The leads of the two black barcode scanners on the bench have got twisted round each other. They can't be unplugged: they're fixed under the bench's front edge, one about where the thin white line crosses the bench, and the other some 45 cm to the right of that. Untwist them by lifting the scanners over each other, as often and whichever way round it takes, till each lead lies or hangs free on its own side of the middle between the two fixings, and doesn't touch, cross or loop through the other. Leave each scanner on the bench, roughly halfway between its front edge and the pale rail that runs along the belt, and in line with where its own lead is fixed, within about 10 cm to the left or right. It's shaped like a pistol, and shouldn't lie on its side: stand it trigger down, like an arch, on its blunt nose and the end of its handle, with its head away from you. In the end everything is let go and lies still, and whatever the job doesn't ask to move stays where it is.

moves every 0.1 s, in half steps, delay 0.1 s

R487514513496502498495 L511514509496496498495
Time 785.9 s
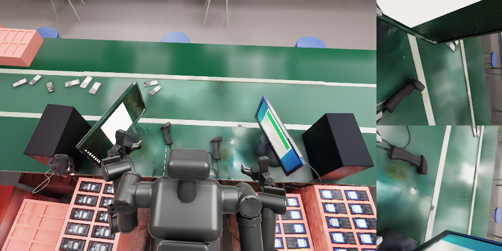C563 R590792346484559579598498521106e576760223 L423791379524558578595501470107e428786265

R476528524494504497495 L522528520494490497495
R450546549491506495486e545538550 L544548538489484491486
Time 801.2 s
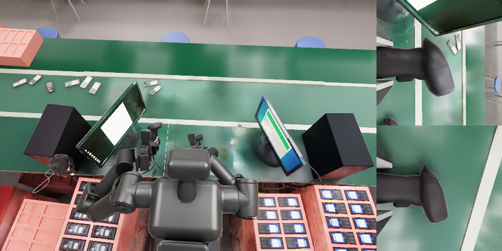C563 R519854389512583555597478512056e568787303 L453780373504562579600499495045e393770278

hold
hold
R496480498 L520502500502502500490
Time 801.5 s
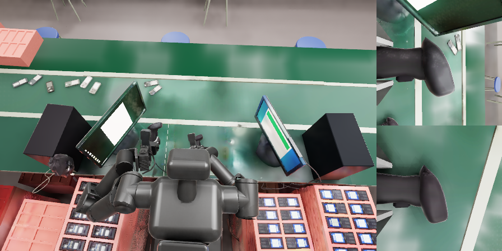C563 R519854389512583555597478512056e568787303 L453780373504562579600499495045e394770278

R491462495 L542502500
R493444493 L582500496502506496490
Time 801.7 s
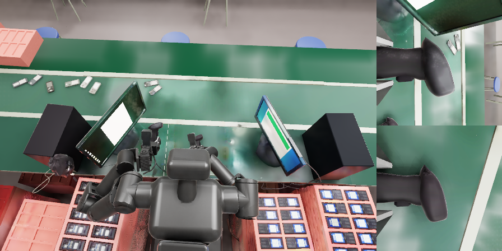C563 R518851389513583555597477512056e568787303 L455780373504561579600500495045e395771280

R497440488 L606498500504508496490
R539446482505500506500e554496481 L626500498506510495490
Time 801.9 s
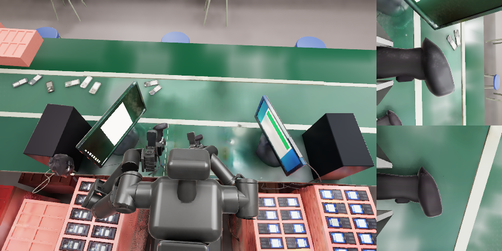C563 R518846387513583555597477512056e569787302 L463781372505561579600499494045e400776284

R580456476507500507500e593490463 L637498499505510493490
R618462469506500503500 L640500497503512494490
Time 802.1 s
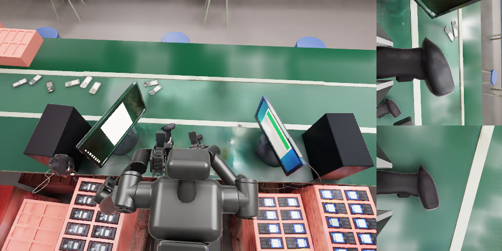C563 R522840386510582556597480512056e575786300 L475781372508559580600499491045e409781289

R617458465507500507500 L640498497505512493490e629544524
R623458464507502507500 L638498495506510495490e628534512
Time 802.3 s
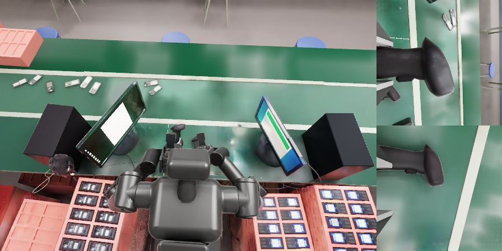C563 R533836383508581558598482511056e586784294 L488781373511557581599498488045e421786293

R623460464507502507500 L644500490501512494490
R621460464507500505505e595442423 L640500493501512494490
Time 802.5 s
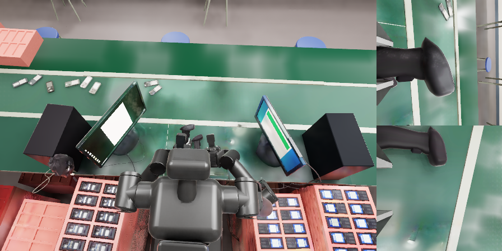C563 R545832380506580560598485511056e597780288 L501781372514556582599498485045e433789294

R623460462505500506505e591430419 L636500495504512496490
R615462463505502506500 L638508495501512494490e591498511
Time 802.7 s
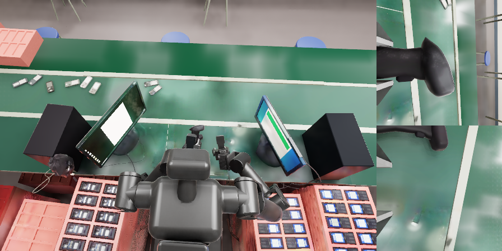C563 R557827377503578562599488511059e607773280 L514782372517555582598497482045e442790296

R609466466504502504500 L638514495501512494490e578492523
R578478471 L625542500491510495490
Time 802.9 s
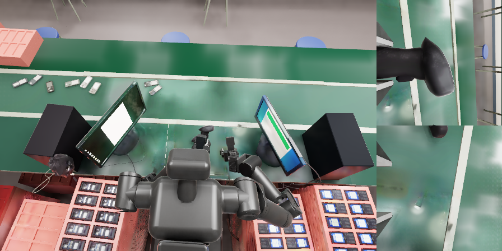C563 R568823374501577564599490510060e615765274 L527783372520554582598496479045e449790299

R556486479502500500500 L611566508488510497490
R523494488 L570592521482506500490
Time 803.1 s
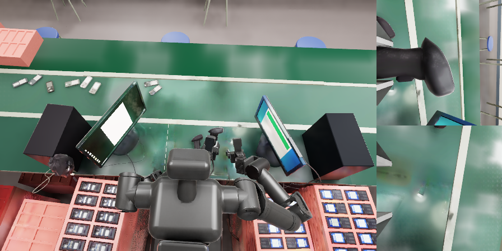C563 R575821372501576565599491509060e620759270 L540788371524557579597492476045e454788304

R511500493 L543610526478506500490
L511620529472502501490
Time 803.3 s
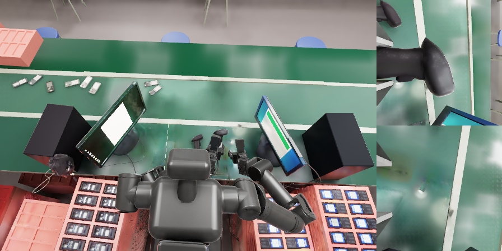C563 R577820371501576565599491509060e621756268 L546798373526562574596490474045e454786309

L494624527470502501490
L485622530470500499490e486492525
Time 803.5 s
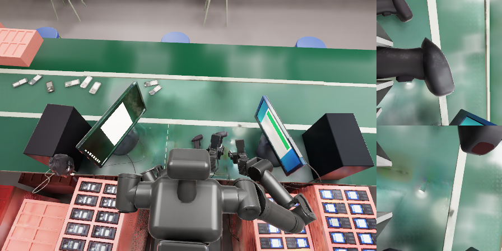C563 R577820370501576565599491509060e621756268 L547811376527570566596488474045e454786311

L479624530470500501490e487488533
L479610530476500502490
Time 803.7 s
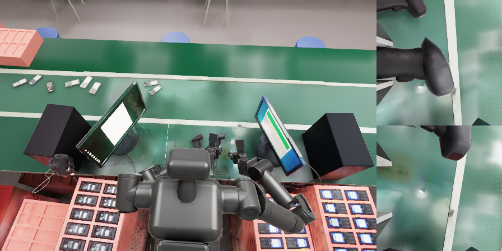C563 R577820370501576565599491509060e621756268 L546824378528577558595484475045e453785313

L484594524480500500490
L493578513488500499490
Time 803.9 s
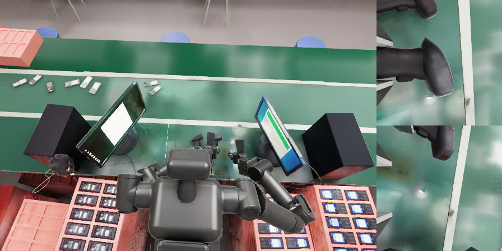C563 R577820370501576565599491510060e621756268 L543835380527581551596483476045e453784315

L499566508
L504552500e502492518
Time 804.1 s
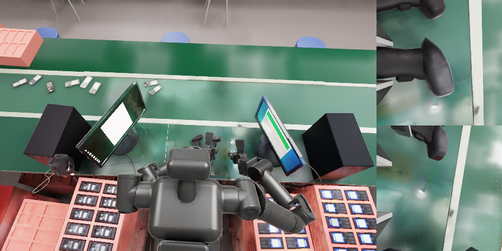C563 R577820370501576565599491510060e621756268 L542842382527583549596482477045e453784316

L506544497e500490520
L500534504
